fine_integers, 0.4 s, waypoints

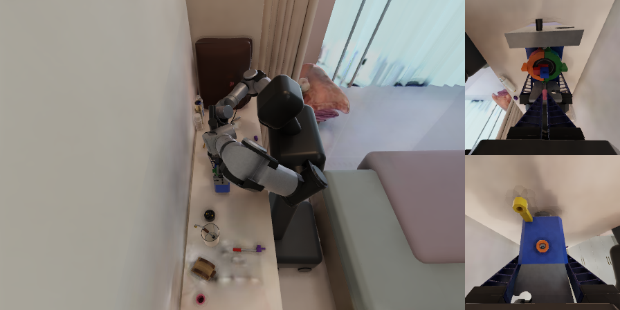R 291 -50 81, -2 70 -71, -100 -2 0, 76. L 291 -54 160, 0 -29 -96, 100 2 0, 11. Camera 231 654 1118, 1 -61 -79, -100 -1 0
29131,-4991,8149,-17829,17484,7379,7606,29067,-5394,15983,20455,20867,-3028,1055

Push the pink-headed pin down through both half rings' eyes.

29127,-4985,8150,-17825,17486,7382,3458,28977,-5403,15512,20460,20868,-3066,0
